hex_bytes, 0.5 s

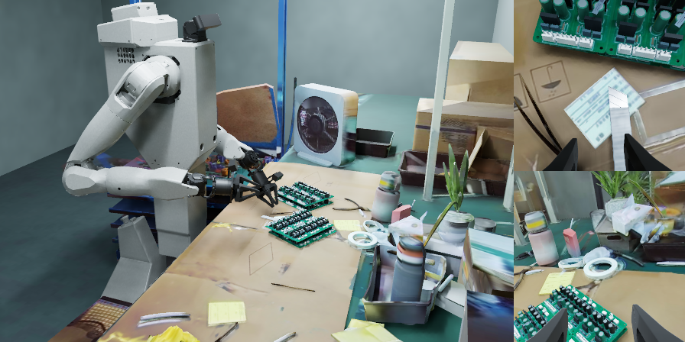R -2 669 1643, 100 8 2, 0 16 -99, 43. L 70 834 1894, 50 80 -35, -59 1 -81, 31. Camera 898, 0 34 94, 100 0 0

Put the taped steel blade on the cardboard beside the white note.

80080080080080080083C8876606727C58C97CDA5C
